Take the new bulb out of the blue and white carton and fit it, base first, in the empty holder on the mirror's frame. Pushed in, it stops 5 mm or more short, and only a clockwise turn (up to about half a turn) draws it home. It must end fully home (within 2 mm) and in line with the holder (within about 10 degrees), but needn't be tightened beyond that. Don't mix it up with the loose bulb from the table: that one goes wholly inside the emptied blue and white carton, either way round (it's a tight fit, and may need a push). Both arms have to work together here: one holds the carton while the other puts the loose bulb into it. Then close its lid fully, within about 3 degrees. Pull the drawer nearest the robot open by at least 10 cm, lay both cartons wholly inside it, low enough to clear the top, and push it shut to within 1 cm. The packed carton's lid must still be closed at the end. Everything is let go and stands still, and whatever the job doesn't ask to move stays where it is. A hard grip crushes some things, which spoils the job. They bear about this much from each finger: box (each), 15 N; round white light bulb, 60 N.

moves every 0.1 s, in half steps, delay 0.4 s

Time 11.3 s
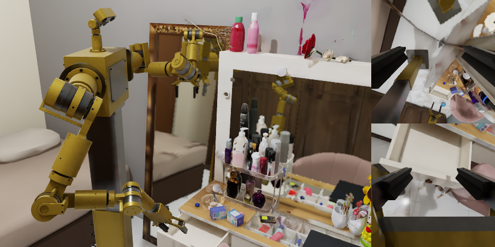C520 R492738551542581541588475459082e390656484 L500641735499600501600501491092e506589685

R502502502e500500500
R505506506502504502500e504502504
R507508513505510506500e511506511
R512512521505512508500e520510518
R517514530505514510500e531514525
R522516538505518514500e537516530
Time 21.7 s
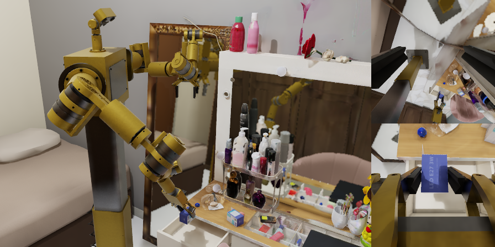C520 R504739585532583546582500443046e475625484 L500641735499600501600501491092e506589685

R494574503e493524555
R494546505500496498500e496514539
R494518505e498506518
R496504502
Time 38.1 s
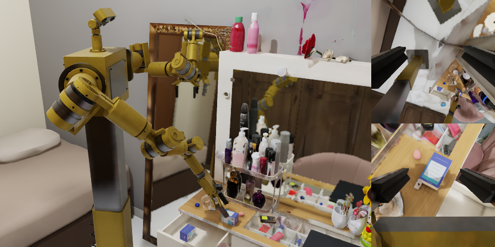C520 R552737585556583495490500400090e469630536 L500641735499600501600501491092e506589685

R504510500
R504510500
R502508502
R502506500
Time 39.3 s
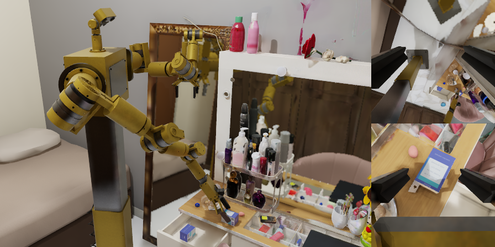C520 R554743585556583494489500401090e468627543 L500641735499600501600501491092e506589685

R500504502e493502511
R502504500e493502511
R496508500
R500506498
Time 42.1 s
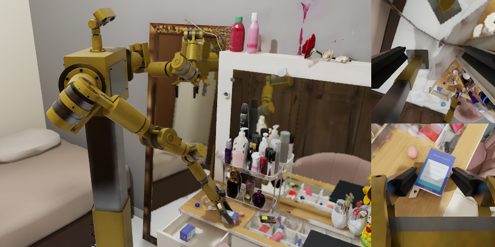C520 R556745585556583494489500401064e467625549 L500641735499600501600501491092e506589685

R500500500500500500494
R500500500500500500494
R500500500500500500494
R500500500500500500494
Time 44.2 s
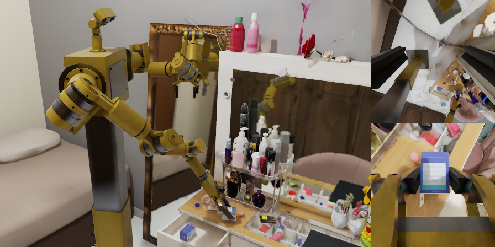C520 R555738585556583494489500401046e468630539 L500641735499600501600501491092e506589685

R498472498
R496472498
R498482500
R502494500
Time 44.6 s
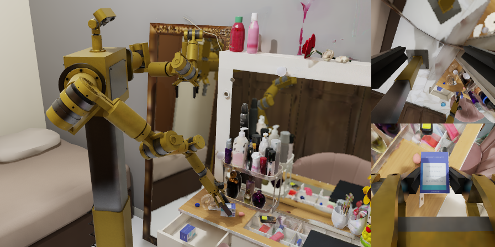C520 R554734585556583494489500401046e468631535 L500641735499600501600501491092e506589685

hold
hold
hold
R502498496498500498500e498500502
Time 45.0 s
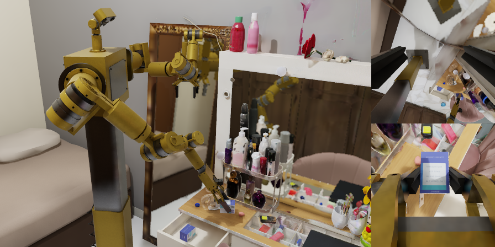C520 R553730585556583494489500401046e469632533 L500641735499600501600501491092e506589685

R505490489491498491500e494504503
R510476483486498481500e488508505
R515458484483496472500e484514506
R519436490482494464500e480516506
R519414506484494457500e477518508
R516392522489492451500e475518511
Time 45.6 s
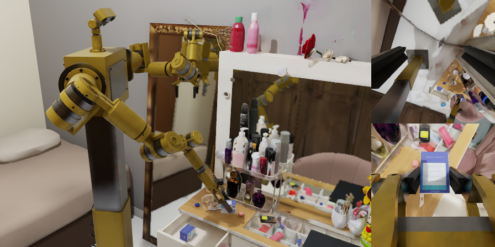C520 R554728582560579490489496401046e469632533 L500641735499600501600501491092e506589685

R506376542497490448500e475518507
R493370553503488449500e476518504
R482374560510488455500e479514506
R475388555512490461500e482512506
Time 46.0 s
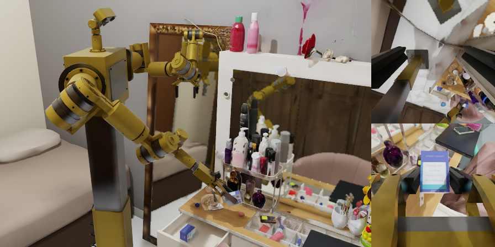C520 R559712581581557484489487401046e465635534 L500641735499600501600501491092e506589685

R472412545511492469500e484508506
R479448530506494483500e490506503
R491482513503496494500e498502498
hold
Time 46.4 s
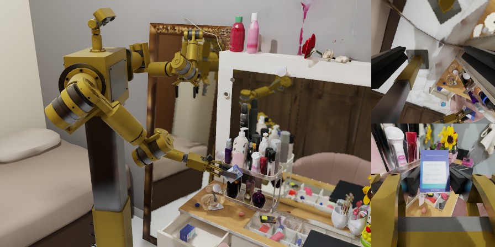C520 R558684590597524491492495400046e460638535 L500641735499600501600501491092e506589685

hold
hold
hold
hold
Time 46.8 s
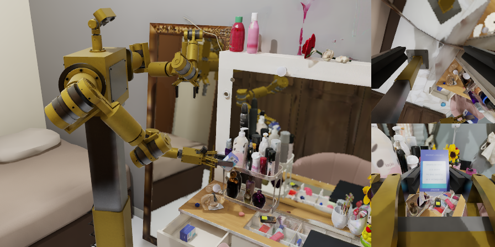C520 R555675596599514496496500400046e458639536 L500641735499600501600501491092e506589685

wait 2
R500500500499500492500
R498498500498500484500
R496502502497500490500
R496504502
hold
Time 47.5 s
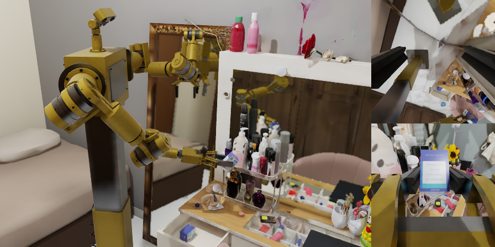C520 R555674596599512496496500400046e458640536 L500641735499600501600501491092e506589685

hold
hold
hold
hold
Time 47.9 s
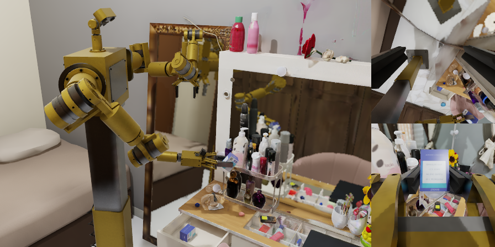C520 R555675596600507496496500400046e456640539 L500641735499600501600501491092e506589685

hold
hold
hold
R500502500502500516500
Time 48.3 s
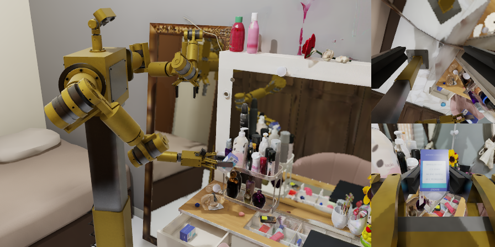C520 R555675596600507496496500400046e456640538 L500641735499600501600501491092e506589685

R500502500503500530500
R508494497505500532500
R508496497503500532500
R508496497503502532500
R506494497503502534500
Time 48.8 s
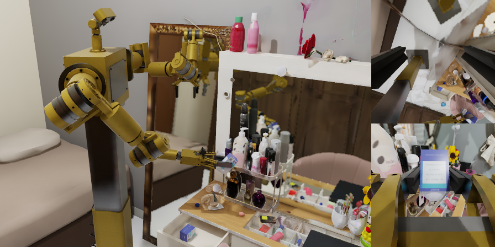C520 R554676596599515496496499400046e458639537 L500641735499600501600501491092e506589685

R506494499503500534500
R508492499503500532500
R508494497503502532500
R506494499503502534500
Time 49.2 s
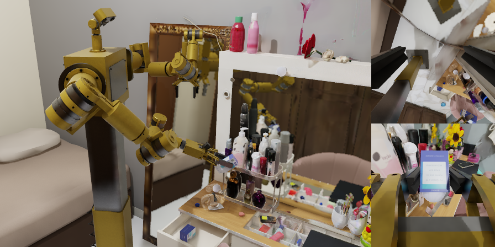C520 R554677596592540496496499400046e466635532 L500641735499600501600501491092e506589685

R506494499503502534500
R508494499503502532500
R506494499503502532500
R504494500503502534500
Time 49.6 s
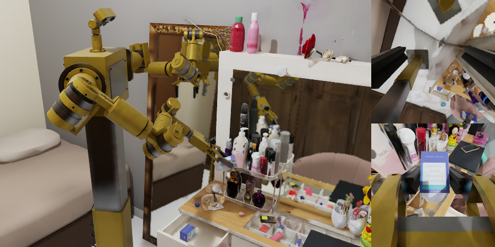C520 R554677596579562497497499400046e473628532 L500641735499600501600501491092e506589685

R504494500502502520500
R504492502
hold
hold
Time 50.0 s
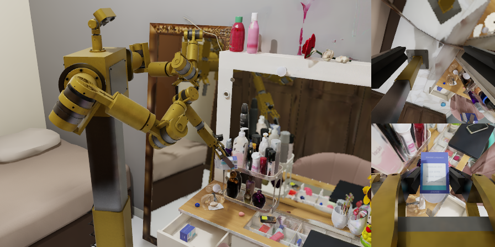C520 R554678595561580497496499400046e478619535 L500641735499600501600501491092e506589685

hold
hold
L495494509504502502500e500504500
L479476530517510506500e498512502
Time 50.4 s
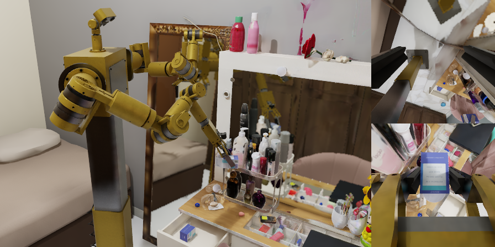C520 R555677596556583497495500400046e480616537 L500641735499600501600501491092e506589685

L459452552534520515500e496522502
L442428562546524521500e492530501
L432408559551524527500e490534501
L428396543553522529500e490534503
L430394523551520529500e488534501
L438406506543514528500e488530499
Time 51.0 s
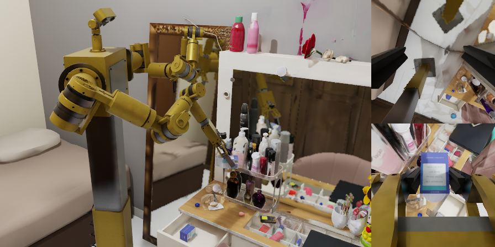C520 R555677596556583497495500400046e480616537 L494633743492598518598511481092e505592685

L451428495532508523500e490522497
L469458493521504514500e492516499
L488484497509502505500e496508498
hold
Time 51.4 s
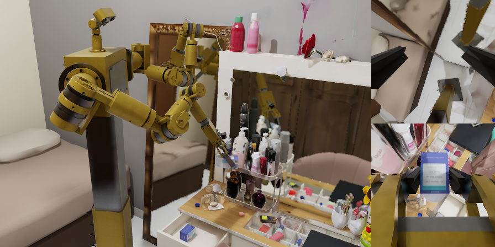C520 R555677596556583497495500400046e480616537 L479612750479582554588540475092e503598685

hold
hold
hold
L500498504502502502500e500506504
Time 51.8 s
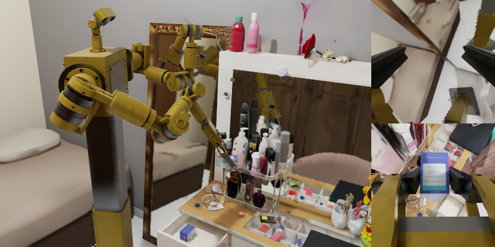C520 R555677596556583497495500400046e480616537 L474605749474572564584550478092e502601685

L500490518511506509500e499522514
L495480535520510520500e499544528
L493468547529516531500e496564543
L493454555538520542500e490582557
L499440554546522554500e481596570
L506426544553524565500e470604581
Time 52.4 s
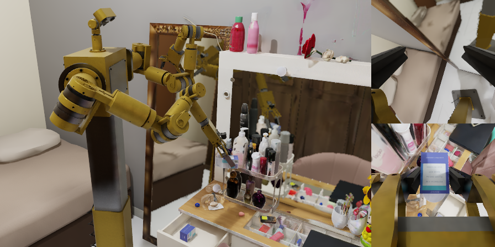C520 R555677596556583497495500400046e480616537 L474603751473568568580555477092e501605687

L517418528558524575500e457606591
L531416507561520582500e443604598
L544422481565518588500e432596603
L558436456565514592500e422584606
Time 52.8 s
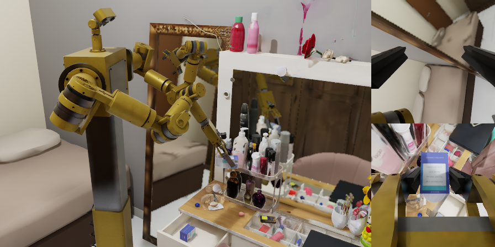C520 R555677596556583497495500400046e480616537 L474592762468535588552584485092e498621699

L566458433567510592500e418570603
L568484419567506588500e415558599
L566510415562504578500e419544591
L556528418557502569500e427530578
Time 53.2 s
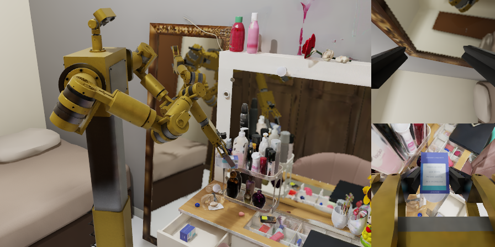C520 R555677596556583497495500400046e480616537 L482575761480477595493597522092e487640718

L543538429548502556500e438518566
L529536447536502541500e453512549
L515524468522500522500e473506529
L505512487509500509500e489502511
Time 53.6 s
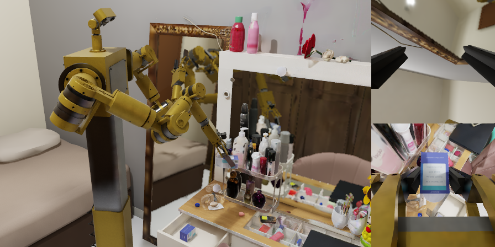C520 R555677596556583497495500400046e480616537 L496573745512434574444557560092e472651736

L502502498
hold
hold
hold
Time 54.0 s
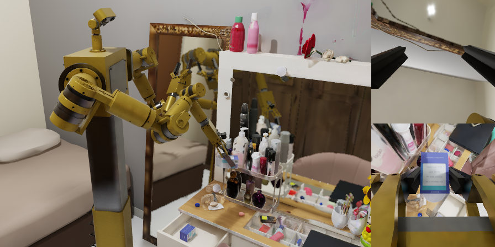C520 R555677596556583497495500400046e480616537 L501579736530425558434527570092e463653745

L511502487504500504500e502500498
L541506450514502519500e499502490
L580516399528504535500e498504480
L609538348541508548500e495506470
L623568303554512559500e492508463
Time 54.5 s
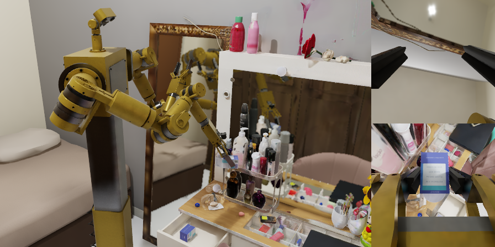C520 R555677596556583497495500400046e480616537 L501579735531424558433526570092e463653745

L619606265564516562500e492508457
L600646239572520561500e489508451
L567682228578524559500e487506449
L528706236579528550500e487506449
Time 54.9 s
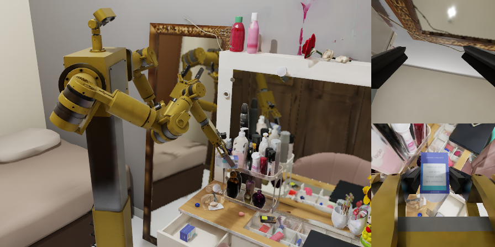C520 R555677596556583497495500400046e480616537 L521585710556426537434487574092e462654741

L489718254577532543500e487504449
L460716285572532537500e487502453
L440696323563532530500e488502457
L432664366550528521500e488500465
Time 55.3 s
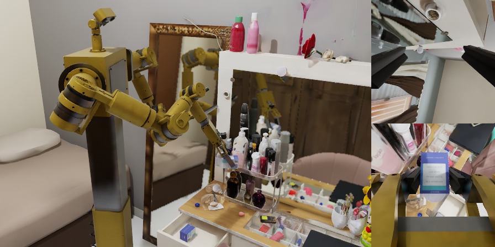C520 R555677596556583497495500400046e480616537 L540619655587451490464424555092e460656731

L441622409536522515500e489500473
L463570447521514508500e494500482
L486524481506504503500e497500492
L496504496
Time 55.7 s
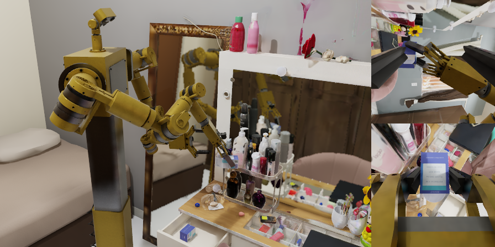C520 R555677596556583497495500400046e480616537 L532663614588489454495401513092e458656723

hold
hold
hold
L526498481e511494485
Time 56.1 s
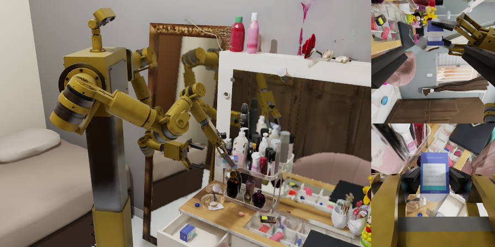C520 R555677596556583497495500400046e480616537 L526676604584501446501400500092e457656719

L575496450e529482453
L587488445e535478446
L547484469e519486470
L511490491
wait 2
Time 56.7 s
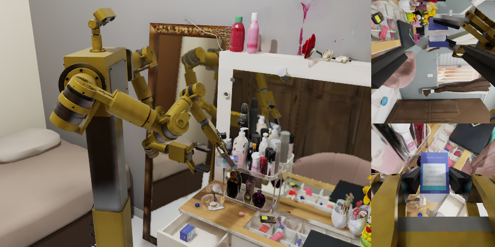C520 R555677596556583497495500400046e480616537 L534676598584501446501400499092e459655715

hold
L500500500500500500460
L498500500500500498460
L500500500500500500470
L500502500500500500489
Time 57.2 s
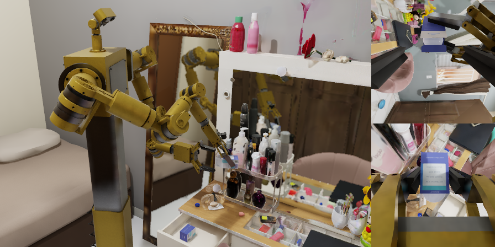C520 R555677596556583497495500400046e480616537 L538674596584500446500400500092e462653711

hold
hold
hold
L500498500500500500493
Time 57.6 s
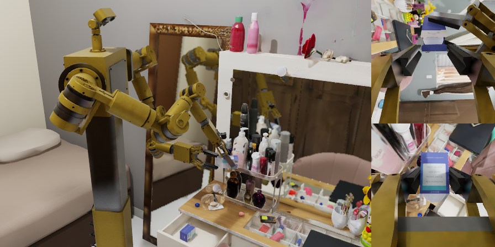C520 R555677596556583497495500400046e480616537 L538675596584500446500400500049e462653711

L500500500500500500493
L500500500500500500494
hold
hold
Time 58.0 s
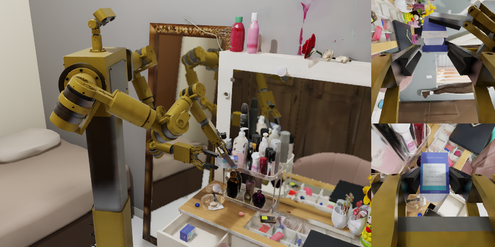C520 R555677596556583497495500400046e480616537 L538675596584500446500400500049e462653711

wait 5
L495500490
L490500481
L490500483
L492498485
L494498482
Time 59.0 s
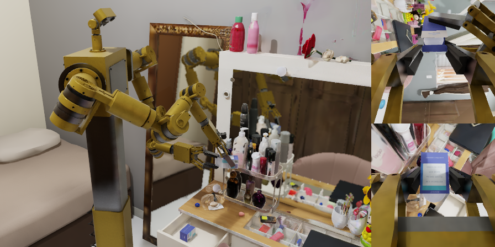C520 R555677596556583497495500400046e480616537 L538675596584500446500400500043e461653711

L496500480
L498500482
L500498484
L500498484
